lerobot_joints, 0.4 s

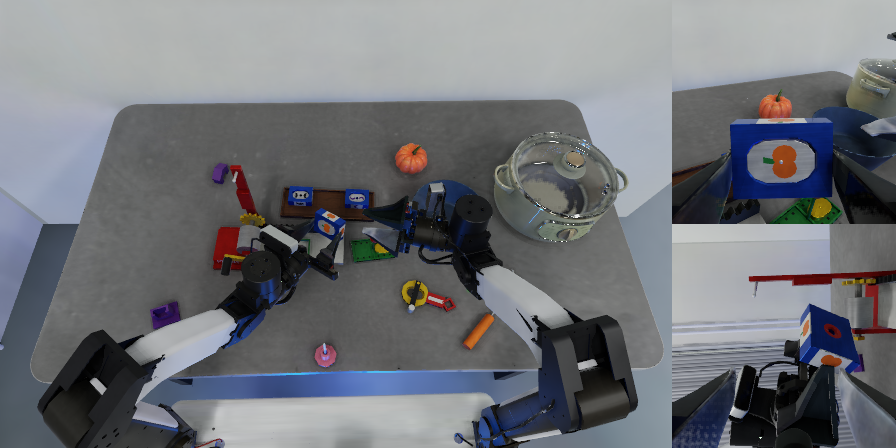R joints 13 91 48 35 -62 84, 359 -68 235, 27 96 -7, -7 -6 -100, 61. L joints -39 88 39 42 -1 -6, 367 14 193, 77 -61 -17, -59 -79 15, 60. Camera -2 3 914, 47 -1 -88, -3 -100 0
{"right_j1.pos": 13.2, "right_j2.pos": 90.9, "right_j3.pos": 48.3, "right_j4.pos": 35.1, "right_j5.pos": -62.1, "right_j6.pos": 83.7, "right_grip.pos": 70, "left_j1.pos": -39.0, "left_j2.pos": 88.1, "left_j3.pos": 39.4, "left_j4.pos": 42.3, "left_j5.pos": -1.0, "left_j6.pos": -6.5, "left_grip.pos": 68}

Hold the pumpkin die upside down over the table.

{"right_j1.pos": 14.1, "right_j2.pos": 93.2, "right_j3.pos": 48.5, "right_j4.pos": 42.4, "right_j5.pos": -61.7, "right_j6.pos": 90.7, "right_grip.pos": 71, "left_j1.pos": -39.5, "left_j2.pos": 92.1, "left_j3.pos": 38.3, "left_j4.pos": 59.4, "left_j5.pos": 2.4, "left_j6.pos": -4.0, "left_grip.pos": 22}
